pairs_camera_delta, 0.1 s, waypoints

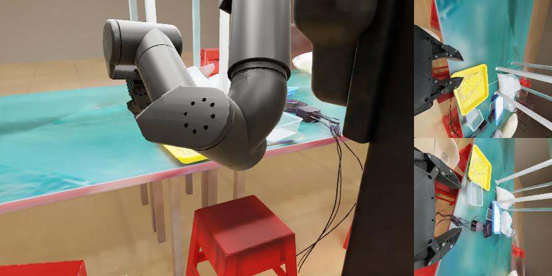R 482 -177 1039, -54 31 78, 76 -22 61, 108. L -142 -57 868, 0 32 95, 96 -27 9, 51. Camera 448, 0 -92 -38

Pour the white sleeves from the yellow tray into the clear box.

L: position x=-26 y=+8 z=+72 rotation rx=-2.9 ry=+4.1 rz=-13.1 grip=-7
